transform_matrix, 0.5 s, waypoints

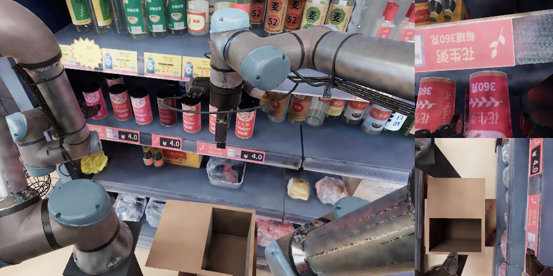R 230 -5 -128, 0 0 -100, 100 -9 0, 88. L 480 501 -228, 90 -25 -35, 27 96 0, 79. Camera -328 -6 373, 74 6 -67, 8 -100 0
right matrix: 0.088 0.996 -0.004 0.230 0.996 -0.088 -0.002 -0.005 -0.002 -0.004 -1.000 -0.128; gripper: 0.088
left matrix: -0.334 0.272 0.902 0.480 0.096 0.962 -0.254 0.501 -0.938 0.001 -0.348 -0.228; gripper: 0.079

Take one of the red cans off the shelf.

left matrix: -0.334 0.270 0.903 0.516 0.093 0.963 -0.254 0.492 -0.938 -0.001 -0.347 -0.236; gripper: 0.078
